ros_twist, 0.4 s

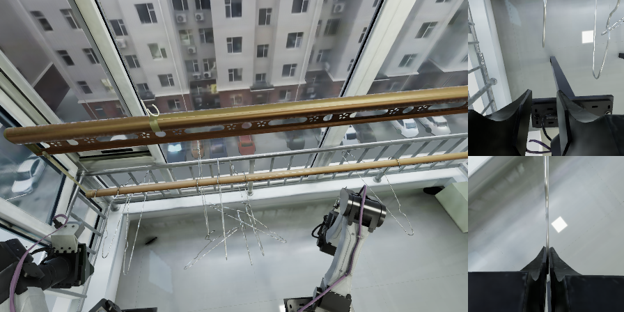R 307 -481 -149, 57 -45 -69, -59 -80 3, 2. L 128 374 177, 53 -4 -85, -7 -100 1, 29. Camera -41 -64 859, 63 -1 -78, -5 -100 -3

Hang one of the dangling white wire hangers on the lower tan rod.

right_twist: {linear: {x: -0.023, y: -0.003, z: 0.178}, angular: {x: 0.02, y: -0.16, z: 0.67}}
right_gripper: {position: 0.000}
left_twist: {linear: {x: 0.000, y: 0.000, z: 0.000}, angular: {x: 0.00, y: 0.00, z: 0.00}}
left_gripper: {position: 0.030}
